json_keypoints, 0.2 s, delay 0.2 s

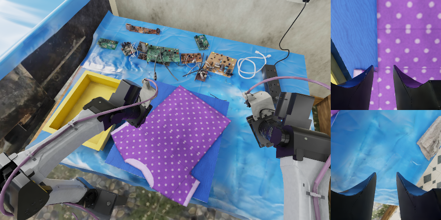R 355 -289 265, 55 -4 -83, 50 -78 37, 30. L 334 151 165, 51 -23 -83, -41 -91 0, 29. Camera 67 -34 814, 45 14 -88, 29 -96 0
{"right": {"points": [288.8, -283.6, 364.6, 342.5, -269.0, 255.4, 367.7, -308.3, 274.1]}, "left": {"points": [272.7, 179.2, 263.8, 323.9, 128.8, 164.6, 344.2, 173.8, 164.5]}}

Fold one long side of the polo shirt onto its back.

{"right": {"points": [245.7, -313.3, 361.2, 301.1, -293.4, 253.7, 318.7, -338.6, 266.0]}, "left": {"points": [272.7, 179.2, 261.6, 323.0, 128.5, 161.9, 343.5, 174.4, 161.6]}}
